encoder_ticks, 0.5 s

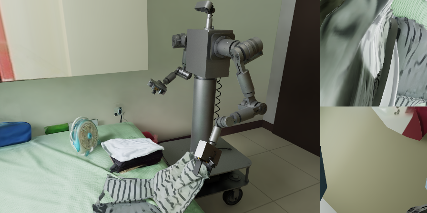R joints 88 -71 63 74 -47 54 21, 290 -199 433, 38 92 5, -76 34 -55, 55. L joints -67 -83 84 -105 -165 -49 65, 319 549 204, 53 34 -77, 77 19 61, 81. Camera 855 1408 923, -33 -88 -34, -94 35 0
3045,1240,2761,2889,1515,2658,2282,55,1291,1103,3004,858,171,1490,2788,81

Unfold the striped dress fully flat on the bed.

3045,1240,2761,2889,1515,2658,2282,55,1326,1169,3059,910,167,1562,2679,82
